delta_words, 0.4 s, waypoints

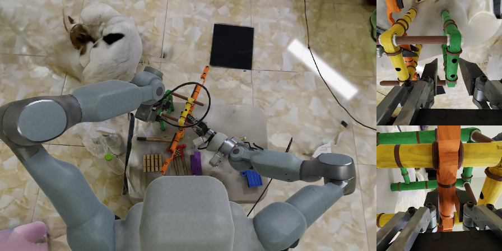R -15 1162 488, -76 -1 65, 1 -100 -1, 20. L -95 1077 484, 8 97 23, -93 -1 37, 30. Camera 1285, 0 94 35, 100 0 0

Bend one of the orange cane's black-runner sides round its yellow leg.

R up 1 tipaway 0 close 11 L right 11 up 6 near 81 tipaway 0 close 11
